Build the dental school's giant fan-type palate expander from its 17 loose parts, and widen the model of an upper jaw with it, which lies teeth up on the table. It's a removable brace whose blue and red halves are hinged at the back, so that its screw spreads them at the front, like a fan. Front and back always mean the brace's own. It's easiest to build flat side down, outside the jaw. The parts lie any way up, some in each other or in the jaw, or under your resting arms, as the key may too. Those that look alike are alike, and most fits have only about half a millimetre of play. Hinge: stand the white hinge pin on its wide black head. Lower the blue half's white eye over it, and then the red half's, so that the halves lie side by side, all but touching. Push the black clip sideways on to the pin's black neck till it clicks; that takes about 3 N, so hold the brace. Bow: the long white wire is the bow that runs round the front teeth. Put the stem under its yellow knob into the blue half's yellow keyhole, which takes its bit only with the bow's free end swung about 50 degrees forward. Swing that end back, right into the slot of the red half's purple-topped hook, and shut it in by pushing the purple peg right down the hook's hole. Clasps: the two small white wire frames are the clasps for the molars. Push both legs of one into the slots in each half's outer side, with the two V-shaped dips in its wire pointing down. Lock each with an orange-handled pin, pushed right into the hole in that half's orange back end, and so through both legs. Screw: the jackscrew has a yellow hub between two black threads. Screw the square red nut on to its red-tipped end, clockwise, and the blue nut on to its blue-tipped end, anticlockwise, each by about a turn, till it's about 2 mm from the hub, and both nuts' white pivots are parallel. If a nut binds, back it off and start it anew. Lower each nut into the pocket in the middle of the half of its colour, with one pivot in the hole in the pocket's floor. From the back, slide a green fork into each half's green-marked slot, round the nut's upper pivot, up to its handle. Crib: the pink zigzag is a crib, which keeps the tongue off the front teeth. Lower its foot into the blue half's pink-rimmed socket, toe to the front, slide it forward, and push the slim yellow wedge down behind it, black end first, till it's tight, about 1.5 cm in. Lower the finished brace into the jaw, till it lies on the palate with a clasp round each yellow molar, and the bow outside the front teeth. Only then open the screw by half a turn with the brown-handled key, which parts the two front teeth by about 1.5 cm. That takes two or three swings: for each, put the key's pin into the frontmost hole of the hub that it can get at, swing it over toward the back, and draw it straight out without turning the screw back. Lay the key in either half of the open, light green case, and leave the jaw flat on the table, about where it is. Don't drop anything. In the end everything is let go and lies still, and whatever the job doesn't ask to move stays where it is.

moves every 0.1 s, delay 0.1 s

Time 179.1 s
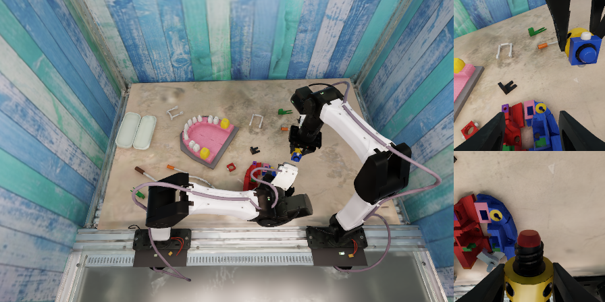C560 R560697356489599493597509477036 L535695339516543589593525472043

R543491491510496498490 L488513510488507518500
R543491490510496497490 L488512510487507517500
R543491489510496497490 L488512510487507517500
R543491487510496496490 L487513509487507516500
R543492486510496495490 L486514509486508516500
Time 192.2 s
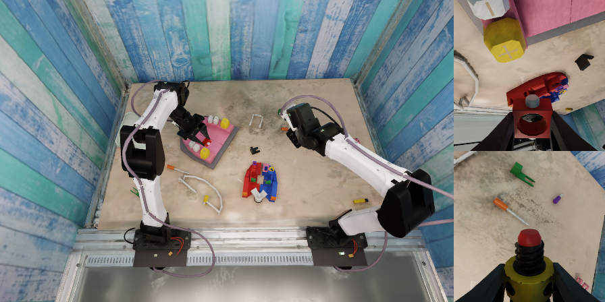C560 R559693382514568572575445537036 L475702372555581480560478577028

R459485525520492494490 L497473499493482493490
R458484524520492495490 L497473499492482492490
R456484522521492496490 L496474499492482492490
R455483520521493497490 L496474499492482492490
R453483518521493497490 L496474499492483492490
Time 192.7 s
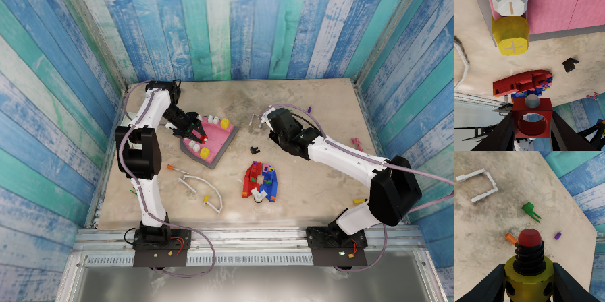C560 R543693387508556582564433539036 L472699373562577483543484589028

R451483516521493498490 L497474499492483492490
R451482514521493499490 L497474499491483492490
R451480512521493500490 L497474499491482492490
R450479510521494502490 L496473499491482492490
R449478508521494503490 L496474499491482491490
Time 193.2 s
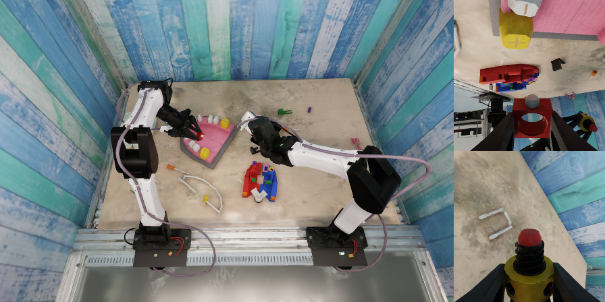C560 R525695390500543590553423537036 L469697375568572487526493596028

R449476506521494504490 L496474498491483491490
R448473504521495505490 L496474498490483491490
R448470503522495506490 L496475497490483491490
R447468502522495508490 L496475497490483491490
R448470499521495509490 L496475497490483490490
